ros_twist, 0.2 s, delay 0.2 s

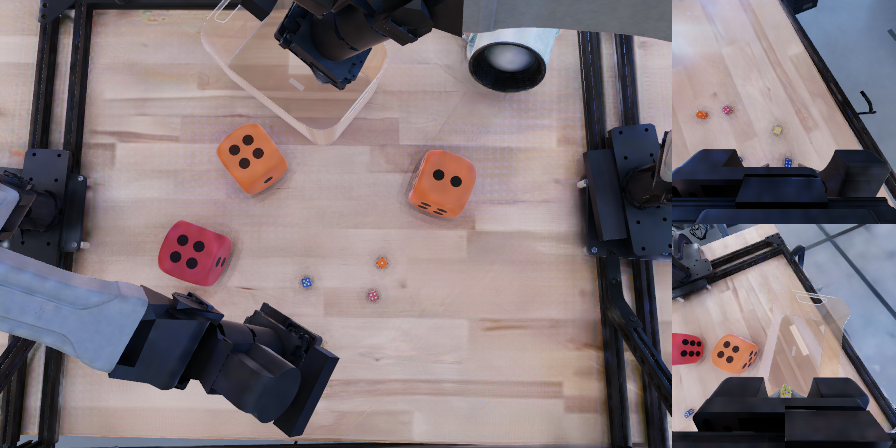R 152 9 149, 24 48 -85, 88 -48 -2, 14. L -206 95 60, -23 -42 -88, -88 48 0, 44. Camera -118 1 695, 12 1 -99, -3 -100 -1

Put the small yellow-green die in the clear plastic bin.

right_twist: {linear: {x: 0.078, y: 0.024, z: -0.095}, angular: {x: 0.01, y: -0.01, z: -0.24}}
right_gripper: {position: 0.008}
left_twist: {linear: {x: 0.004, y: 0.003, z: -0.008}, angular: {x: -0.01, y: 0.01, z: 0.00}}
left_gripper: {position: 0.045}
